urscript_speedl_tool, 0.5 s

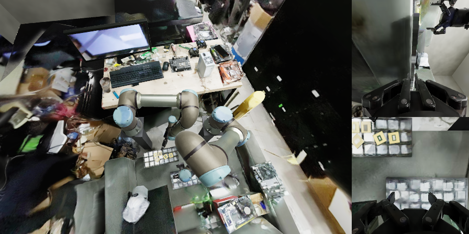R 78 1204 -9, 0 100 0, 98 0 20, 88. L -100 1284 214, -35 0 -94, 1 -100 0, 11. Camera 971, 2 92 39, 100 -2 0

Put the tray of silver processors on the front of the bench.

speedl(in_tool([-0.181, 0.046, -0.001, 0.00, 0.00, 0.00]), a=5) # right
rq_move(0) # right
speedl(in_tool([0.000, 0.063, 0.000, 0.00, 0.00, 0.00]), a=5) # left
rq_move(255) # left
